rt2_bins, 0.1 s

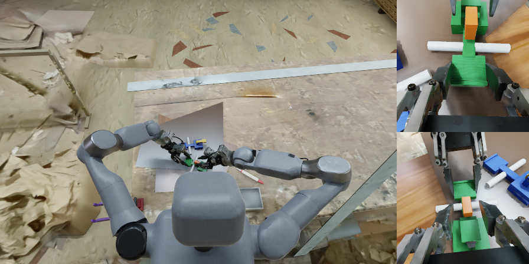R 440 8 64, 27 69 -67, 94 -35 1, 40. L 461 60 18, -25 -67 -71, -94 35 0, 46. Camera -113 31 1141, 57 -2 -82, 0 -100 2

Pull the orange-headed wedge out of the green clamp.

0 128 129 126 128 128 128 138 128 128 128 128 128 128 255
